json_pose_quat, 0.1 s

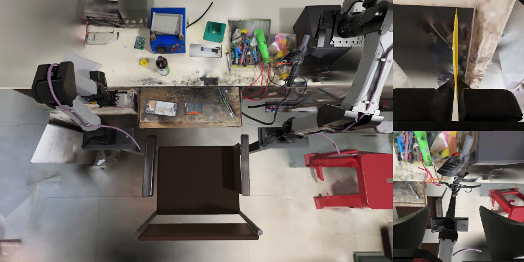R 269 -438 405, 48 2 -88, 2 -100 -2, 87. L 201 459 -9, 13 0 -99, -99 0 -13, 3. Camera -146 4 1058, 18 0 -98, -1 -100 0
{"right": {"position": [0.269, -0.438, 0.405], "rotation": [0.010, -0.969, -0.006, -0.247], "gripper": 0.087}, "left": {"position": [0.201, 0.459, -0.009], "rotation": [0.046, -0.706, 0.705, -0.047], "gripper": 0.003}}

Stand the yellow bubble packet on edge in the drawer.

{"left": {"position": [0.202, 0.459, -0.019], "rotation": [0.038, -0.707, 0.706, -0.036], "gripper": 0.000}}
